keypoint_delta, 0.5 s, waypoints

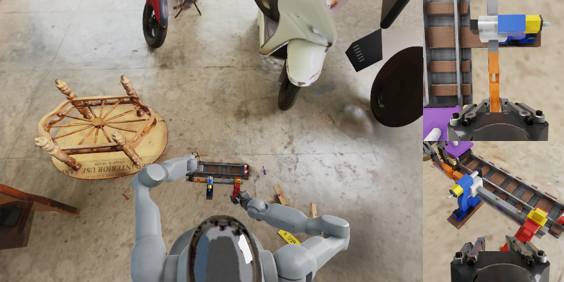R 123 1388 351, -33 82 47, 82 0 58, 35. L -144 1446 467, -1 100 0, -6 0 -100, 16. Camera 1541, -1 88 47, 100 1 0

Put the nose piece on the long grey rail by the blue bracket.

R500500500496500498503500503 L514500499502500517500500485
